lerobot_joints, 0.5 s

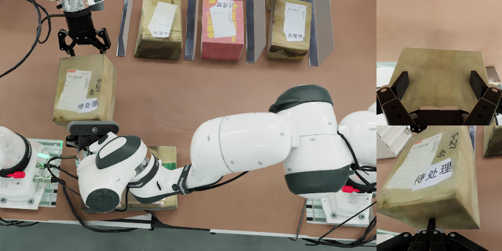R joints 101 45 -8 -78 -55 130 128, 68 291 178, 65 37 -66, 17 -92 -35, 0. L joints -53 -2 29 -136 -17 107 -20, 296 314 174, -53 -6 -84, 6 -100 3, 89. Camera -231 -14 1160, 31 0 -95, 4 -100 1
{"right_j1.pos": 100.9, "right_j2.pos": 45.4, "right_j3.pos": -8.3, "right_j4.pos": -77.9, "right_j5.pos": -54.7, "right_j6.pos": 130.5, "right_j7.pos": 128.5, "right_grip.pos": 0, "left_j1.pos": -53.0, "left_j2.pos": -1.5, "left_j3.pos": 29.5, "left_j4.pos": -136.4, "left_j5.pos": -16.8, "left_j6.pos": 107.0, "left_j7.pos": -19.6, "left_grip.pos": 100}

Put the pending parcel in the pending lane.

{"right_j1.pos": 95.8, "right_j2.pos": 51.6, "right_j3.pos": -11.2, "right_j4.pos": -70.9, "right_j5.pos": -57.7, "right_j6.pos": 136.8, "right_j7.pos": 125.8, "right_grip.pos": 0, "left_j1.pos": -51.5, "left_j2.pos": 7.5, "left_j3.pos": 30.0, "left_j4.pos": -130.7, "left_j5.pos": -17.3, "left_j6.pos": 100.8, "left_j7.pos": -13.8, "left_grip.pos": 100}
